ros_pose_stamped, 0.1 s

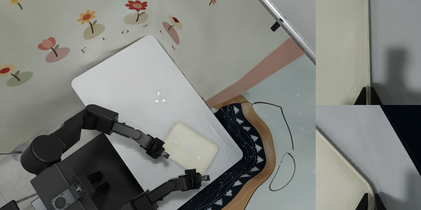R 483 -306 20, 55 -27 -79, -43 -90 1, 7. L 393 -88 23, 20 -58 -79, -94 -34 1, 5. Camera 389 -47 1421, 10 14 -99, 81 -59 0
right_pose: {position: {x: 0.4832, y: -0.3060, z: 0.0203}, orientation: {x: 0.923, y: -0.207, z: 0.314, w: 0.076}}
right_gripper: {position: 0.0071}
left_pose: {position: {x: 0.3930, y: -0.0881, z: 0.0227}, orientation: {x: 0.774, y: -0.543, z: 0.264, w: 0.189}}
left_gripper: {position: 0.0045}

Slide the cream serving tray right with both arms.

right_pose: {position: {x: 0.4899, y: -0.3106, z: 0.0197}, orientation: {x: 0.924, y: -0.206, z: 0.314, w: 0.074}}
right_gripper: {position: 0.0026}
left_pose: {position: {x: 0.4034, y: -0.0908, z: 0.0227}, orientation: {x: 0.773, y: -0.543, z: 0.270, w: 0.185}}
left_gripper: {position: 0.0000}
